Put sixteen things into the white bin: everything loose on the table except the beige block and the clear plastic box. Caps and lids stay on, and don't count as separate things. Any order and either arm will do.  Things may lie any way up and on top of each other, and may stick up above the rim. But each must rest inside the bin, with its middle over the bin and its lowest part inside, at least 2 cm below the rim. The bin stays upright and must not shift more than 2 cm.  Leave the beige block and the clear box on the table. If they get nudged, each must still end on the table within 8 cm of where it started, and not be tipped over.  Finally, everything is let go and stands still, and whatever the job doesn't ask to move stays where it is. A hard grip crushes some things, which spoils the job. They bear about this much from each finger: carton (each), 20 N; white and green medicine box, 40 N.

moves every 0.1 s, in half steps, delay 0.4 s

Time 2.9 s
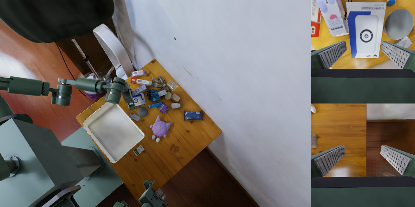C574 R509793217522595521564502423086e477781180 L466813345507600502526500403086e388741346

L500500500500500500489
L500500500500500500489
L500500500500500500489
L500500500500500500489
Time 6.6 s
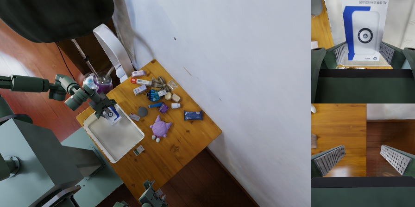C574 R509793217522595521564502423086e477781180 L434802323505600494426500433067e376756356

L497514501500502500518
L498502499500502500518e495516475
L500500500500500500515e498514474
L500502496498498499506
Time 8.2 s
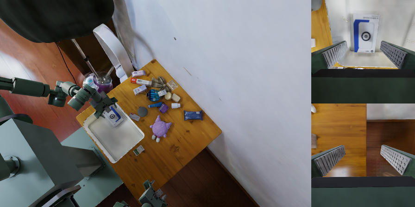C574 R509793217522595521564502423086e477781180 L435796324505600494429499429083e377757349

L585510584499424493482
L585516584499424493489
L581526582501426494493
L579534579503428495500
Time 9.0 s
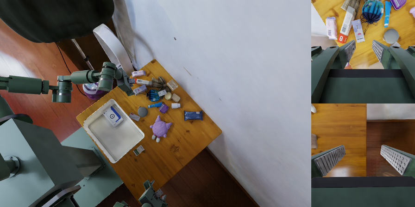C574 R509793217523595521564502423086e477781180 L471790358518598506531500405045e388739349

hold
hold
hold
L501522498
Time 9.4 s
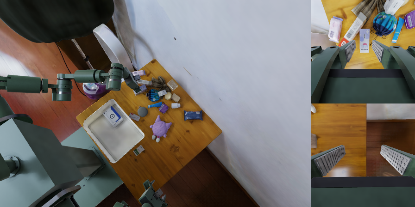C574 R509793217523595521564502423086e477781180 L476796364519598509546500411045e389735350

L504544497500502500500
L503556499
L504558502
L502544501
L500530500
L500514500500500500489
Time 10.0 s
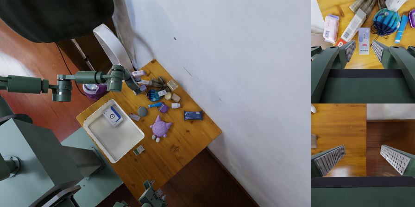C574 R509793217523595521564502423086e477781180 L477802363519598509545500411045e389737349

L500502500500500500489e500494509
L500500500500500500491e500492509
L500500504
hold
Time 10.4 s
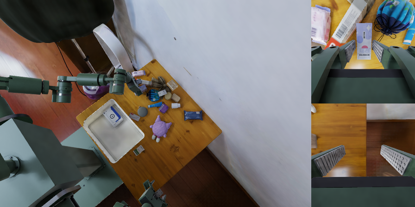C574 R509793217523595521564502423086e477781180 L477811364519598509545500411043e388740349

hold
L500488500
L500474500
L500462500
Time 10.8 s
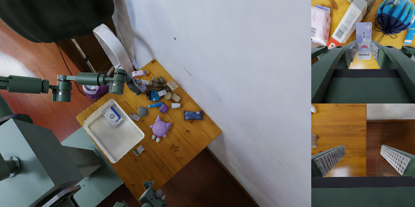C574 R509793217523595521564502423086e477781180 L477811364519598509545500411034e388739350

L502456501
L502462501
L502470501
L502486501
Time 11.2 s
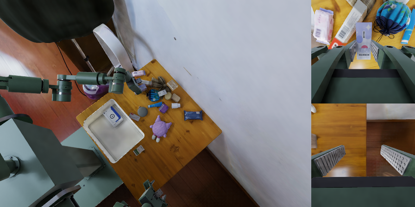C574 R509793217523595521564502423086e477781180 L477807364519598509545500411034e388738350

hold
hold
hold
L499474497500502500500
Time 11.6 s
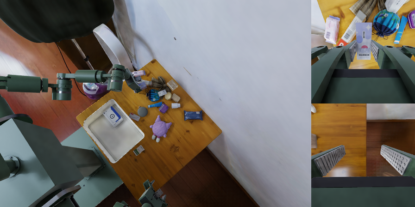C574 R509793217523595521564502423086e477781180 L477799364519598509545500411034e389735351

L496450495
L472432472498514499500
L448422448496526498500
L430454430496534498500
L416482418496540498500
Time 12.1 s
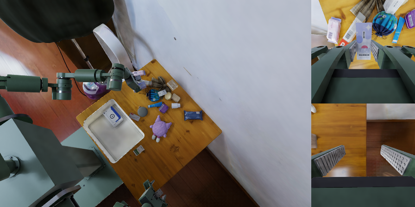C574 R509793217523595521564502423086e477781180 L476794363519598509544500410034e389735351

L413494417494540499500
L412496414494542499500
L412494414494542499500
L412494414494540499500
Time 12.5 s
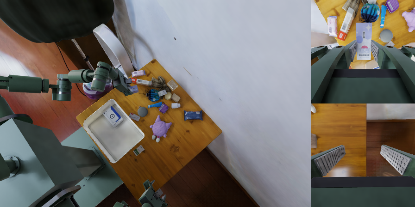C574 R509793217523595521564502423086e477781180 L461782348521598501520497402034e385743351

L412494414494542499500
L412492414493542501500e487526482
L412496414495542502500e489522483
L411500416496542500500
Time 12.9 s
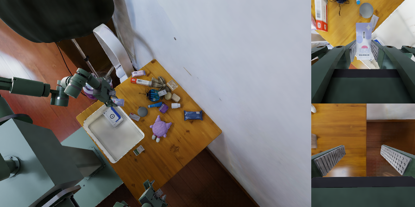C574 R509793217523595521564502423086e477781180 L443781332520598491491493401034e380754347

L427538428495534502500
L442578443496526503500e443556514
L466592471499514502500e434554527
L488596496
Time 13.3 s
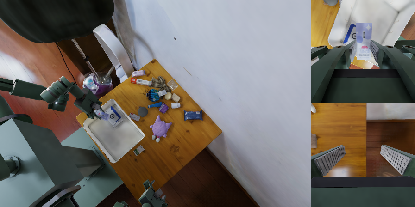C574 R509793217523595521564502423086e477781180 L421780310514597480456488411034e375762343

L495574502
L495554502
L497540501e471524483
L497532501e476522472
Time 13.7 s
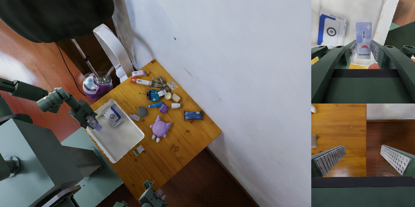C574 R509793217523595521564502423086e477781180 L414799303511597477446487417034e365772343

L497516496499500502515
L498502499500500500515
L500500500500500500512
Le500504487
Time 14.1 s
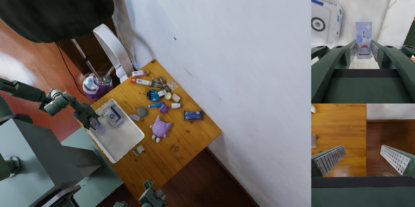C574 R509793217523595521564502423086e477781180 L413807303511597478446487417034e358777344

Le497504487
hold
hold
hold
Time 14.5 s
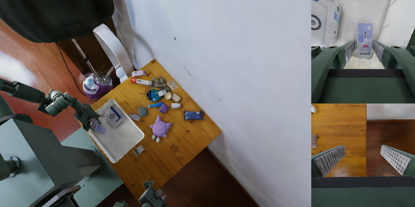C574 R509793217523595521564502423086e477781180 L413808303510597477446486417047e357778342

hold
hold
hold
hold
L502474501
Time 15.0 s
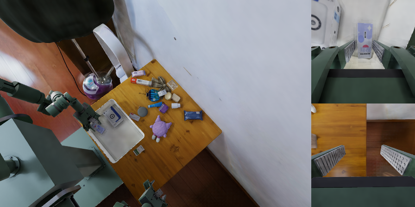C574 R509793217523595521564502423086e477781180 L413808303510597477446486417047e357778341

L503450504
L521422520499496497500
L537402537500494496500e571448485
L557420559501492494500e560446511
L573444576502488492500
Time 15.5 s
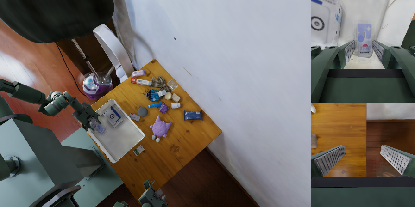C574 R509793217523595521564502423086e477781180 L413805303510597478446486417047e360776340

L578468590504486493500
L582486594503486495500
L581492596503484495500
L578492597504486493500
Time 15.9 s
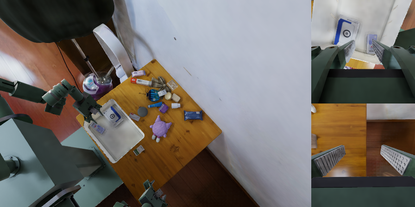C574 R509793217523595521564502423086e477781180 L425786316515597479451489413047e372765342

L578492597503486495500
L579494595503486495500
L579492595504486493500
L577492594503486495500
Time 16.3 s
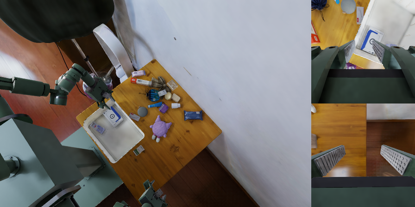C574 R509793217523595521564502423086e477781180 L441784334521596482459492409047e375758352

L577500594503486495500
L579504595503486495500
L569532585505488496500
L559556573505488496500
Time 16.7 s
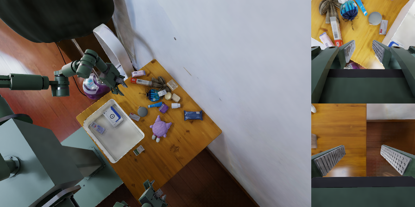C574 R509793217523595521564502423086e477781180 L461783358528595487470496405047e378747362

L531558541501494498500
L509550514
L502528505
L497506501
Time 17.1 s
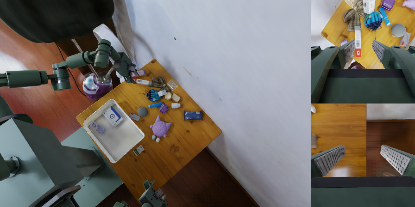C574 R509793217523595521564502423086e477781180 L477790377534594493480500402047e381738366

hold
hold
hold
L504522500500500500496
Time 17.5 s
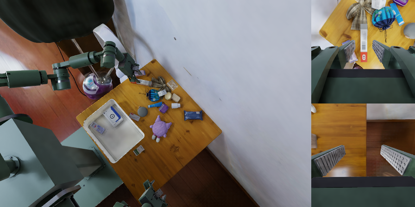C574 R509793217523595521564502423086e477781180 L478796378534594493480500402047e381738366

L508544497
L508554497
L508558497
L505542496
L504528497
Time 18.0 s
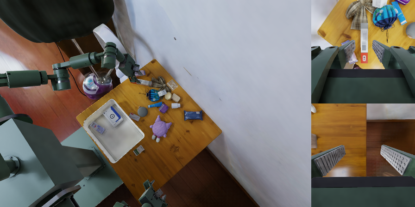C574 R509793217523595521564502423086e477781180 L479801378534594493480500402044e380739365

L503514499500500500481
L500502500500500500481
L500500500500500500489
hold
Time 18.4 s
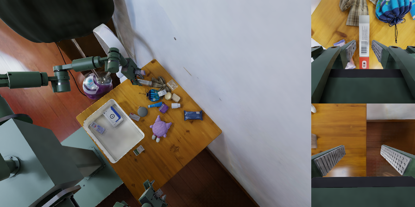C574 R509793217523595521564502423086e477781180 L481810378534594493480500402043e380741364

hold
hold
L500488500
L500474500
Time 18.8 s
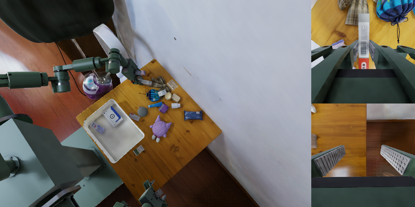C574 R509793217523595521564502423086e477781180 L481811378534594493480500402024e380741364

L500462500
L500454500
L502462501
L502472501
L502486501
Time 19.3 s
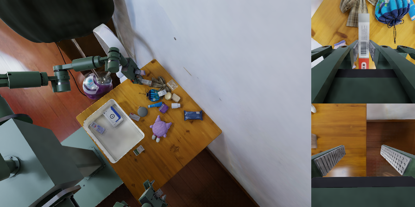C574 R509793217523595521564502423086e477781180 L481807378533594493480500402024e381740364

hold
hold
hold
L497474494
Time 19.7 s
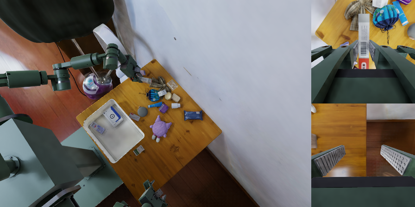C574 R509793217523595521564502423086e477781180 L481800378533594493480500402024e381737365

L495448488500502500500
L485434451500512500500
L471428417497518501500
L463454398496522500500
L460478385496526500500
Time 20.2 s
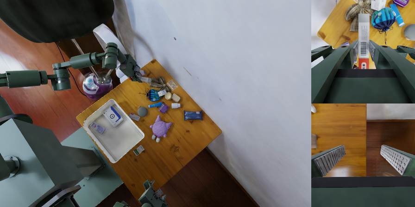C574 R509793217523595521564502423086e477781180 L480794377533594493479500402024e382737364

L456490380495526502500
L456494380497526501500
L456494380497526501500
L454494380495526502500
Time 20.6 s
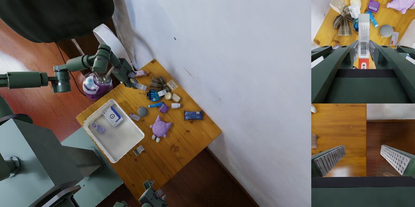C574 R509793217523595521564502423086e477781180 L472783355531594485462497407024e382741361

L455494378495526502500
L455494378496526503500
L454494380496526503500
L456494380496526503500
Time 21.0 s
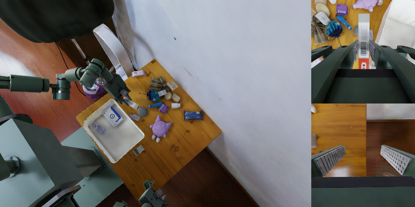C574 R509793217523595521564502423086e477781180 L463782331526594477447495416024e382747353

L456500380496526503500
L454504380496526503500
L457536392498524504500e496514478
L462566404498522504500e486526488
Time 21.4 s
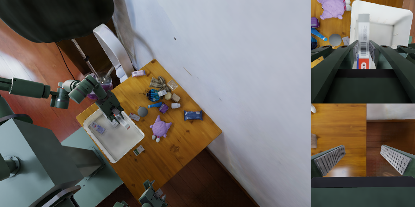C574 R509793217523595521564502423086e477781180 L452780301518593469429491430024e384751342

L474586442499514502500
L486594470499506502500
L491576486
L495556497
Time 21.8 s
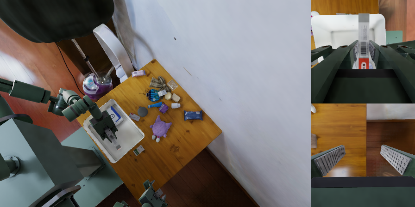C574 R509793217523595521564502423086e477781180 L442788276510593465417488445024e383754335

L497542501e479526485
L499534502e482524477
L499516497500500500515
L498502499500500500515
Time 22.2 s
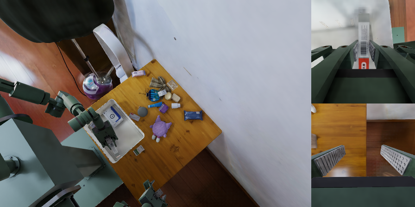C574 R509793217523595521564502423086e477781180 L441803272508593464416487448024e378761334

L498500499500500500512
hold
hold
hold
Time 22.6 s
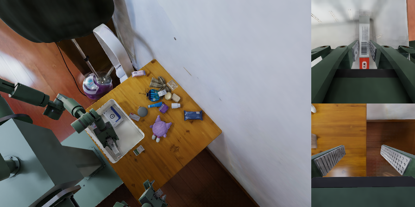C574 R509793217523595521564502423086e477781180 L441808272508593464416487448035e375765332

L501476503
L503452504
L510424523501492498500
L516402547501486498500
L524422575502480496506
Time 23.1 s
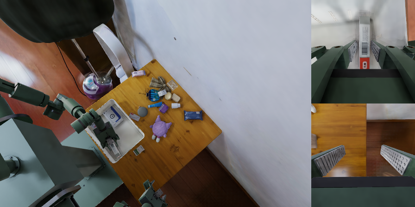C574 R509793217523595521564502423086e477781180 L440807273508593464416487448037e376764332

L533446598505472496506
L535470610506470497510
L535486615506468497508
L534494617506466497510
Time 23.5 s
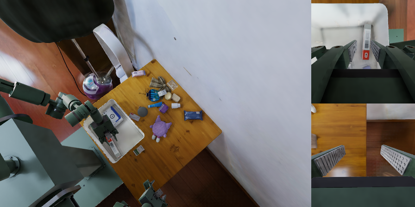C574 R509793217523595521564502423086e477781180 L444789283513593467422489439038e381758334

L534496617506468497507e492488559
L533496619507468499505e494484555
L534496621507468499500
L534494617507468499500
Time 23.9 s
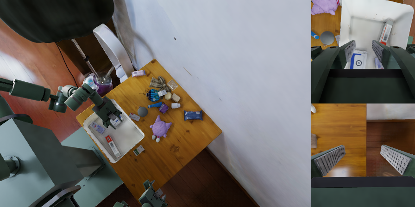C574 R509793217523595521564502423086e477781180 L450785306521594474437493423046e381755342

L533494619507466499500
L533494619507466499500
L532496618509468500500
L532496618508468502500
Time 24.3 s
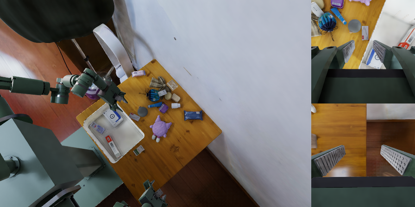C574 R509793217523595521564502423086e477781180 L459784335528595487461499408050e380751353

L533494619506466501500
L534500617506466501500
L532508616507468504500
L525532603505472503500
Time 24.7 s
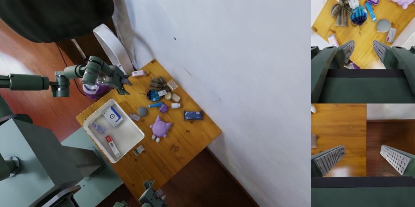C574 R509793217523595521564502423086e477781180 L465784358530596499483504401050e380745359

L521556590506476501500
L512558551504486502500
L503550515
L500528504
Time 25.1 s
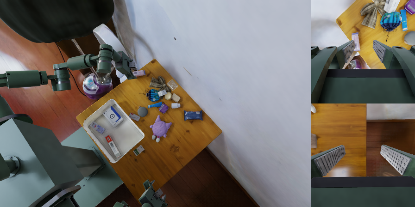C574 R509793217523595521564502423086e477781180 L474787387527596511511509401050e383735364

L497506501
hold
hold
L504522500
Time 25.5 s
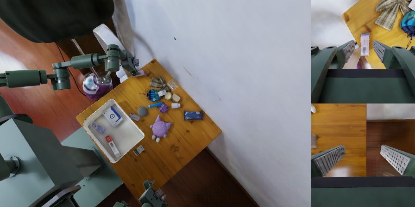C574 R509793217523595521564502423086e477781180 L475797394525596514517510402050e383734365

L506544501
L504554500
L505558503
L504544502
L502528501
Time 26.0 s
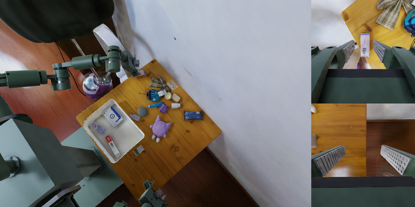C574 R509793217523595521564502423086e477781180 L476802394525596515517510402050e383735364

L502514501500502500495
L500502500500500500495
L500500500500500500495
L500500500500500500490
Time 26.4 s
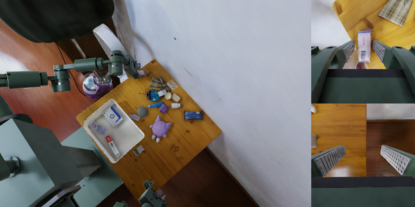C574 R509793217523595521564502423086e477781180 L477811394525596515517510402050e383737363

L500500500500500500490
L500500500500500500490
L500500500500500500490
L500500500500500500495
